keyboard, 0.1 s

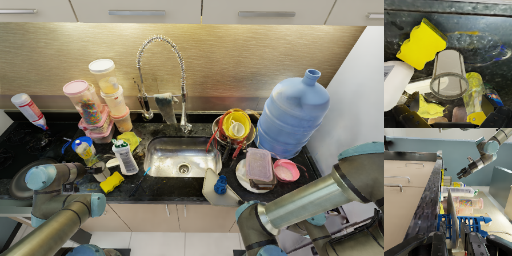R 241 896 328, -94 -4 34, 4 -100 -2, 24. L -484 788 451, -2 82 57, -100 0 -3, 88. Camera 928, 1 74 68, 100 -1 0

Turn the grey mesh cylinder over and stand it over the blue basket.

R> x1 L> a1 f5 w2
